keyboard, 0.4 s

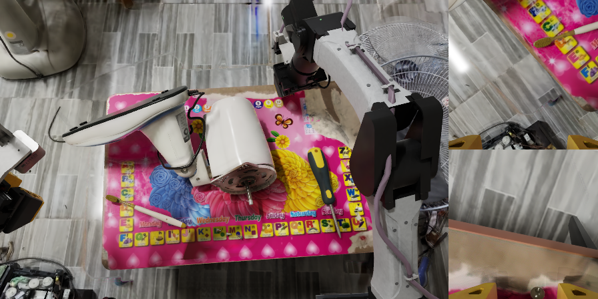R 160 717 407, -2 99 13, 96 -2 30, 29. L -303 506 109, 21 94 26, 80 -1 -60, 40. Camera 739, 0 94 33, 100 0 0

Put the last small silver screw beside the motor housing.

L> x1
